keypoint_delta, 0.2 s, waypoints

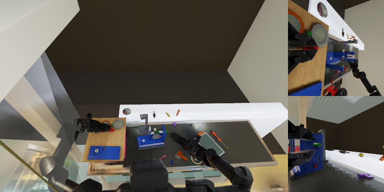R 247 1064 565, -80 0 59, 0 100 0, 28. L -261 1015 596, 88 46 14, 16 0 -99, 10. Camera 1179, 1 73 68, 100 -2 0

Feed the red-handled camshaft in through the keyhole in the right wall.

R513481504491494487497502497 L500480500498500510502500490
